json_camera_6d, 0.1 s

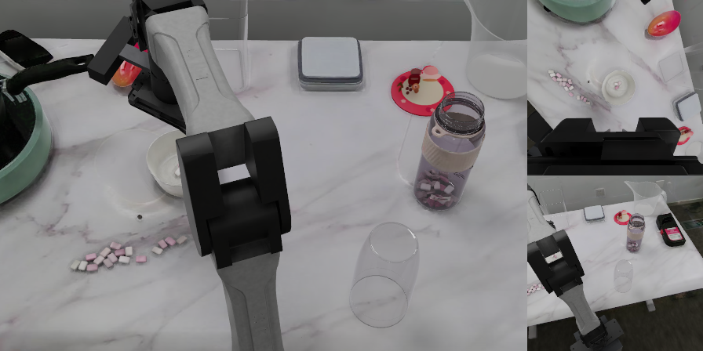R -84 -60 1024, -8 42 90, 44 -80 41, 23. Camera 941, 0 -62 -79
{"arm": {"position": [-0.084, -0.060, 1.024], "rotation": [-0.895, -0.430, 0.120, 0.440, -0.800, 0.408], "gripper": 0.023}}

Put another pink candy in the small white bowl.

{"arm": {"position": [-0.135, -0.013, 1.019], "rotation": [-0.997, -0.059, -0.058, 0.024, -0.876, 0.482], "gripper": 0.023}}
